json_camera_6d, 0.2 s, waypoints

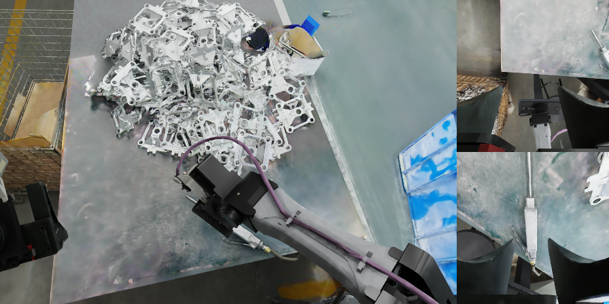R -2 157 679, -26 26 93, 57 -74 37, 51. L -311 140 442, -13 -1 99, 96 -25 12, 87. Camera 763, 0 -44 -90
{"right": {"position": [-0.002, 0.157, 0.679], "rotation": [-0.780, -0.624, -0.049, 0.567, -0.738, 0.365], "gripper": 0.051}, "left": {"position": [-0.311, 0.140, 0.442], "rotation": [-0.244, -0.969, -0.045, 0.961, -0.248, 0.121], "gripper": 0.087}}

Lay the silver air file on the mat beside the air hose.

{"right": {"position": [-0.004, 0.163, 0.690], "rotation": [-0.781, -0.623, -0.054, 0.564, -0.739, 0.369], "gripper": 0.050}, "left": {"position": [-0.311, 0.140, 0.442], "rotation": [-0.244, -0.969, -0.046, 0.961, -0.248, 0.121], "gripper": 0.087}}
